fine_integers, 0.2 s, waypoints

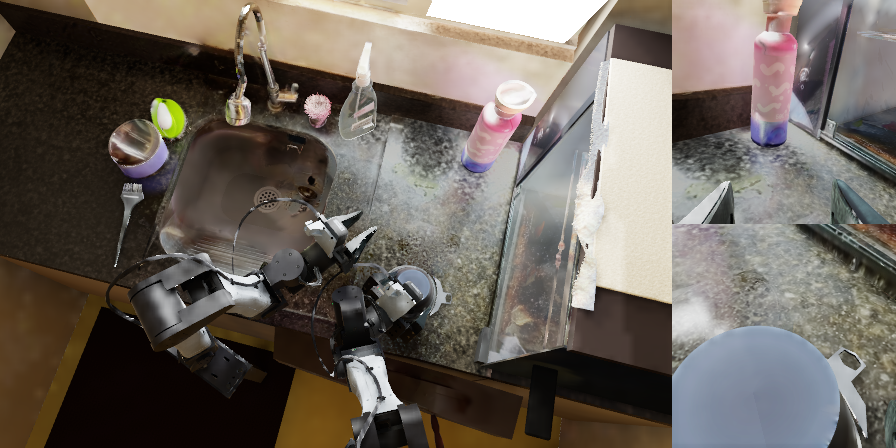R 340 -67 70, 87 -24 -43, -26 -97 2, 97. L 381 80 175, 95 -31 5, -31 -94 14, 42. Camera 79 -62 1118, 27 19 -94, 56 -83 0
33956,-6664,6952,25096,-3120,15851,9697,38086,7956,17536,19602,-1718,20140,4189

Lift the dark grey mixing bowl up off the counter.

35286,-6249,7049,25317,-2984,16081,9800,38081,7957,17541,19585,-1717,20153,4160
